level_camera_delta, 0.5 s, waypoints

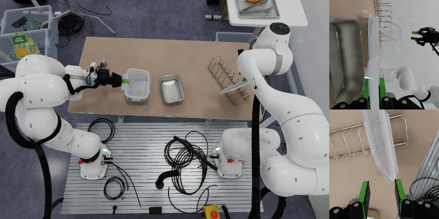R 415 829 540, 3 100 8, 29 7 -95, 40. L -217 968 583, 98 19 -2, 19 -98 0, 14. Camera 1080, 1 92 39, 100 -1 0

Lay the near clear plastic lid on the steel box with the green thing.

R535506479521486489501 L500500500500500500486
